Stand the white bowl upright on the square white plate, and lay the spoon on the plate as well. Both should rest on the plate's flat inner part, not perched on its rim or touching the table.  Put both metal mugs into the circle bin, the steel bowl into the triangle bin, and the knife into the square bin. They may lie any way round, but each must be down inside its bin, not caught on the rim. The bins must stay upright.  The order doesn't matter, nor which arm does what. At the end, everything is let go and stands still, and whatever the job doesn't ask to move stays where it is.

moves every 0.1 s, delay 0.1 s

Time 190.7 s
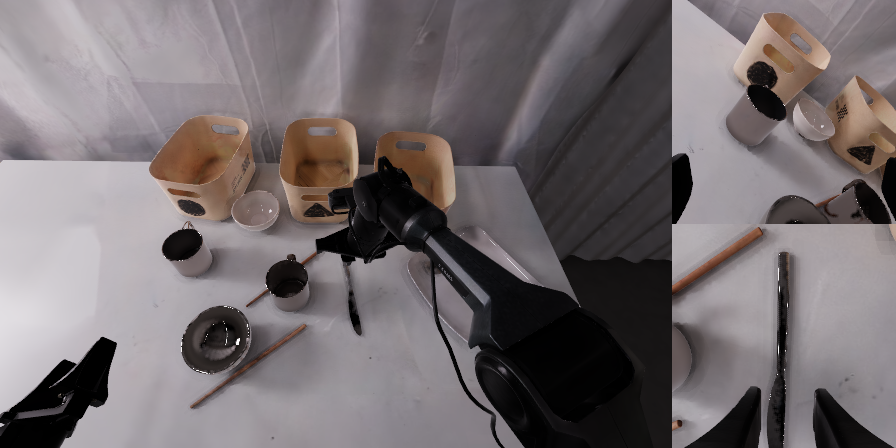C553 R508636327490599514598507518029 L416613277502521598581442510100

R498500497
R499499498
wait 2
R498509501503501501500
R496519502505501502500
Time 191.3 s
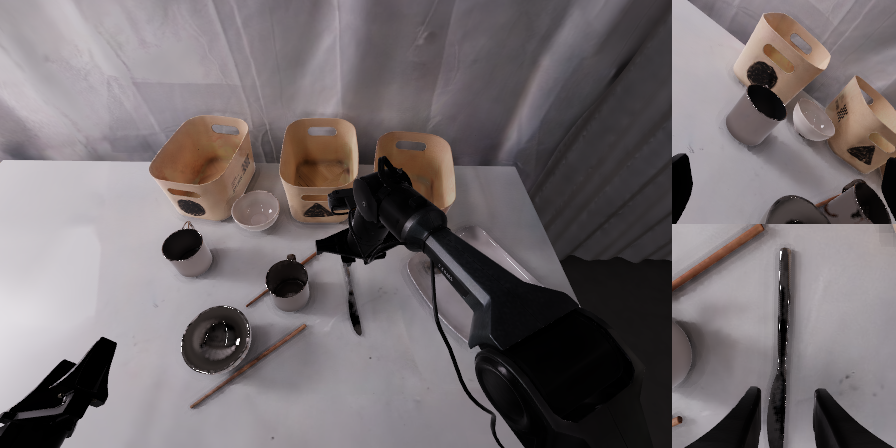C553 R508636326490599513598507518029 L416613277502521598581442510100

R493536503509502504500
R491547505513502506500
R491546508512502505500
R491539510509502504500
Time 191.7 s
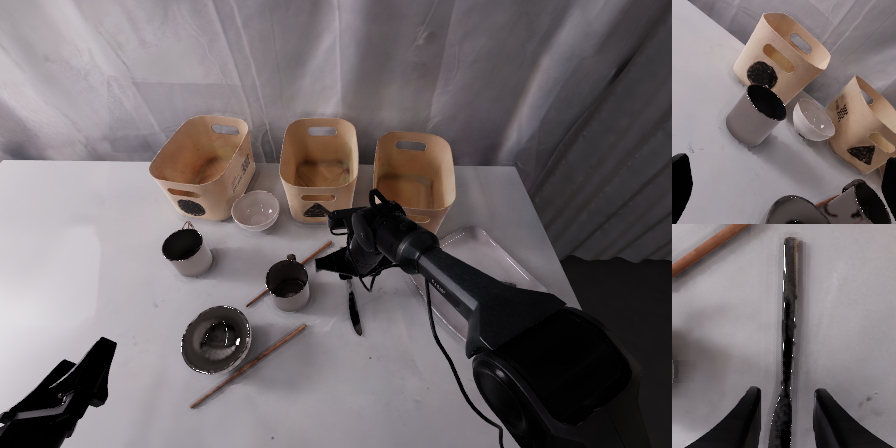C553 R506651326487597521598510518029 L416613277502521598581442510100

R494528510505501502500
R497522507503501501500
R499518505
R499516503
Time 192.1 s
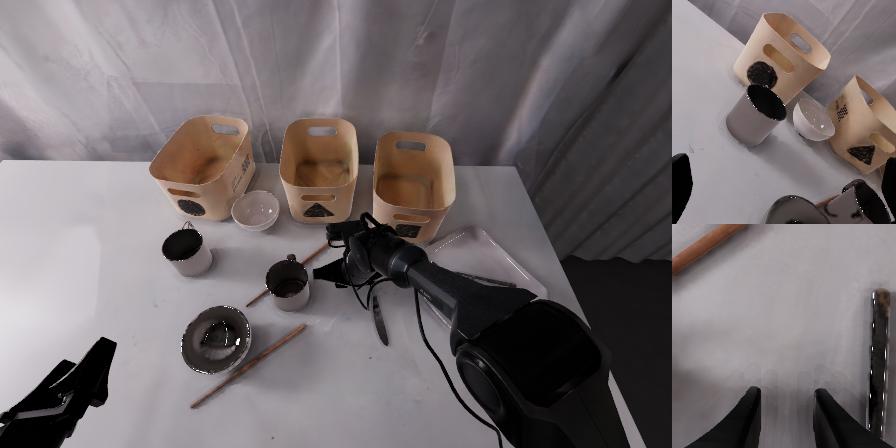C553 R505659328485596525598511517029 L416613277502521598581442510100

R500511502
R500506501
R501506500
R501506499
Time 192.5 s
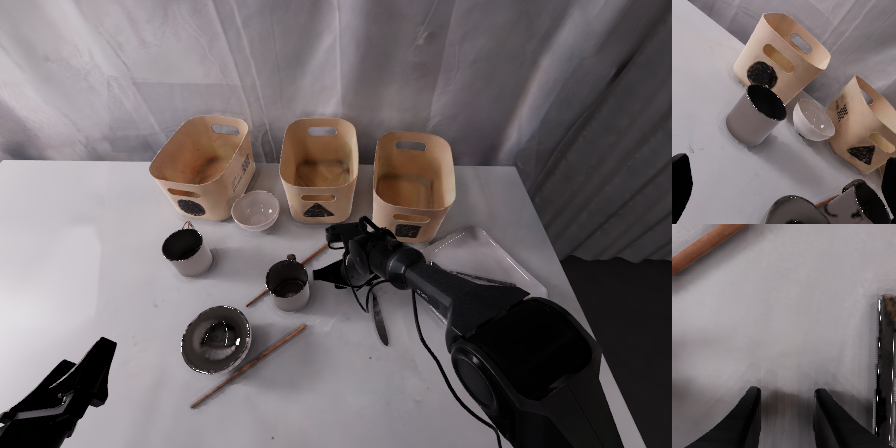C553 R504660329485595526598511517029 L416613277502521598581442510100

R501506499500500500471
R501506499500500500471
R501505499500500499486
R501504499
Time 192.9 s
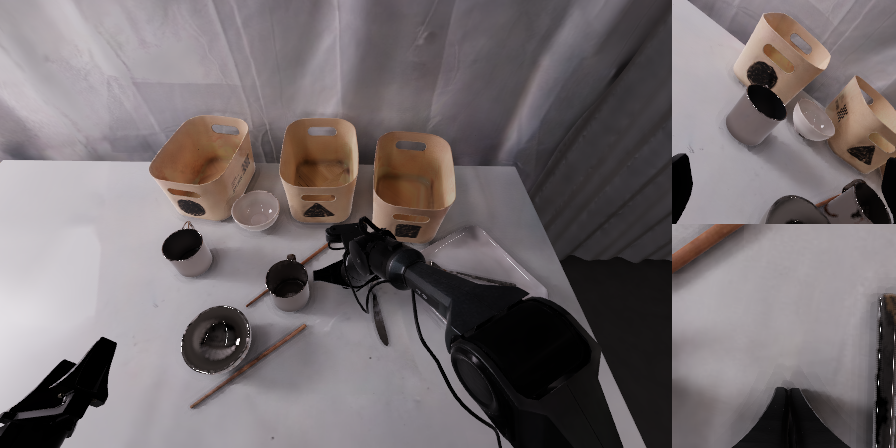C553 R504661328485595526598511517000 L416613277502521598581442510100

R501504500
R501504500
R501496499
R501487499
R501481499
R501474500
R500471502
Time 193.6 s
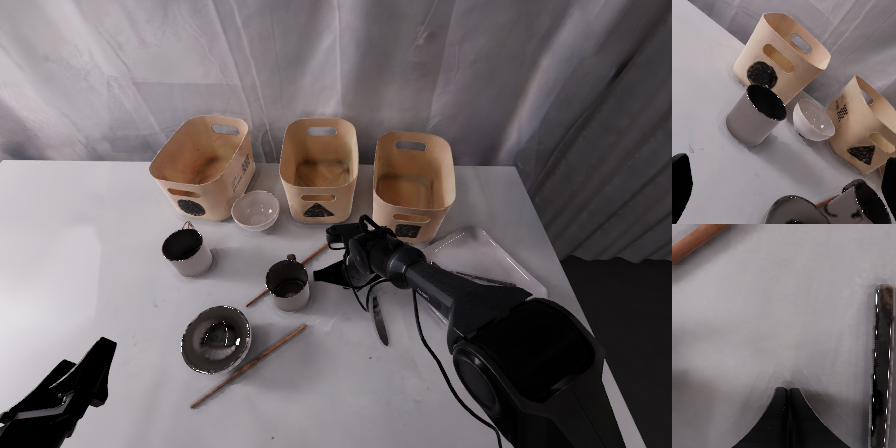C553 R505658327485596524598511517000 L416613277502521598581442510100

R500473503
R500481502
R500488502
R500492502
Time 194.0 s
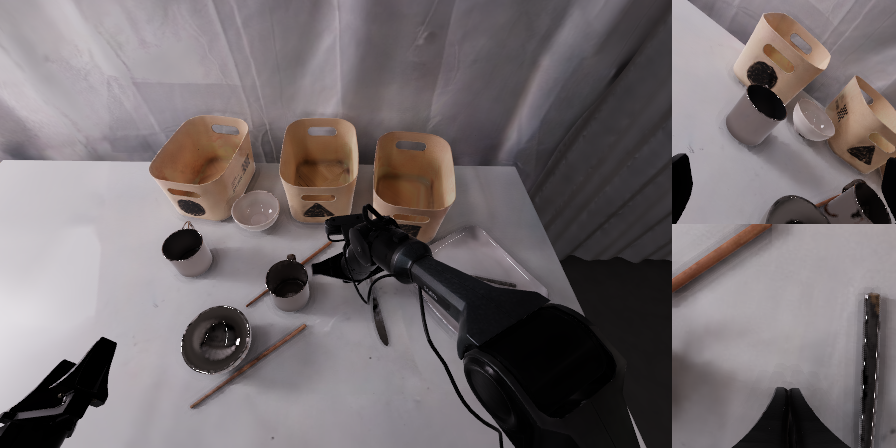C553 R504653327485596524598511517000 L416613277502521598581442510100

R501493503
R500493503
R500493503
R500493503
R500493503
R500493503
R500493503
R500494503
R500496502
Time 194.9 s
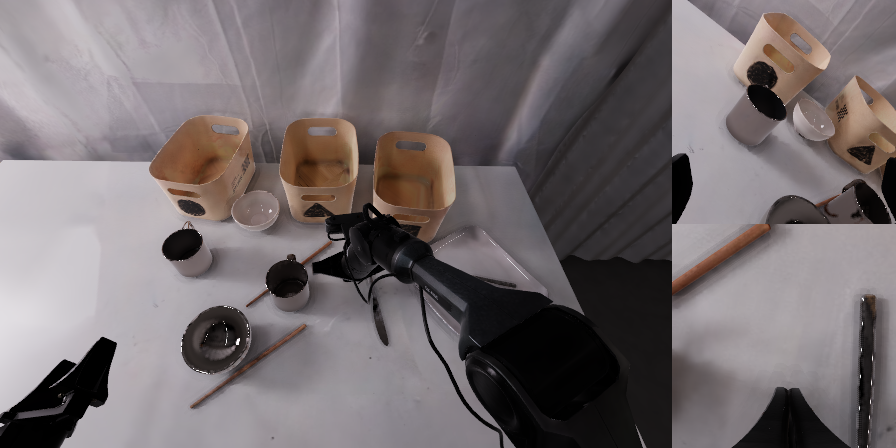C553 R505652328485596525598510517000 L416613277502521598581442510100

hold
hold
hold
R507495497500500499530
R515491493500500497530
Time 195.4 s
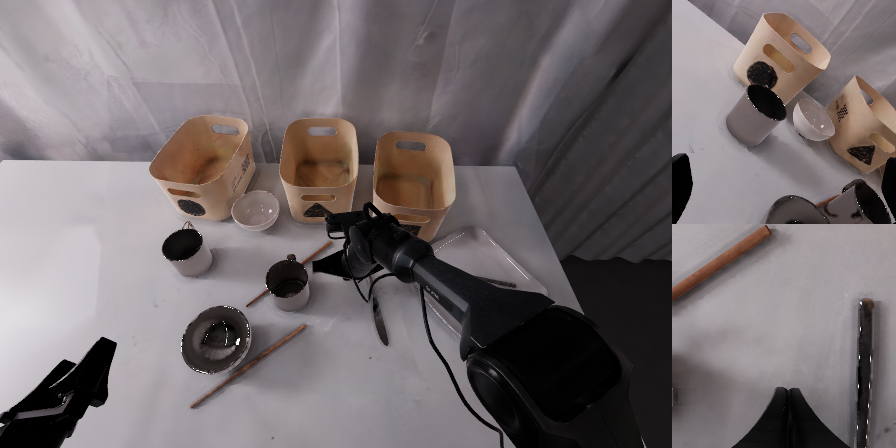C553 R505651328485595526598510517005 L416613277502521598581442510100

R527489487501500494520
R537491483500499492500
R536503487500500492500
R530514491500500493500
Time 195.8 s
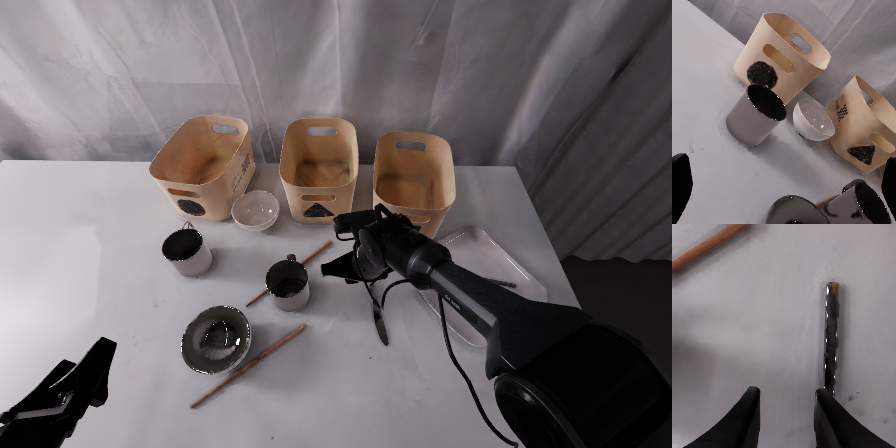C553 R511646324490596528598505519030 L416613277502521598581442510100

R518525497500500496500
R509529503
R504529506
R503532505
